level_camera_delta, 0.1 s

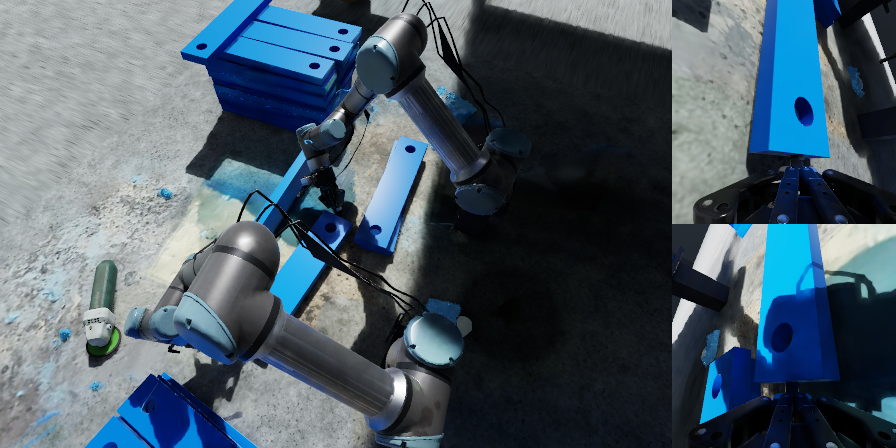R 11 1175 823, 36 64 -67, -60 71 36, 0. L -263 1173 363, 76 65 2, 61 -71 -35, 0. Camera 1212, 0 83 55, 100 0 0

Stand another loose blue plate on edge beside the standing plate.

R498488511501501502499 L504488520501500501499
